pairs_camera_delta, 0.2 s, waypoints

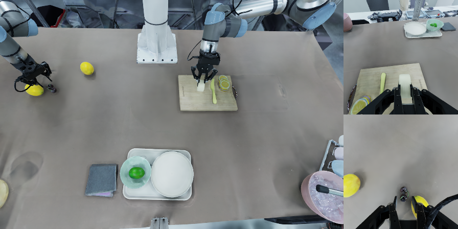R -659 -168 834, -6 42 90, -63 68 -36, 47. L 155 -159 843, -8 81 58, -100 -9 -2, 26. Camera 808, 6 -42 -91

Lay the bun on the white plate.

R: position x=+0 y=+0 z=+0 grip=-1 | L: position x=+1 y=-7 z=-7 rotation rx=+0.1 ry=+0.0 rz=+0.0 grip=+1
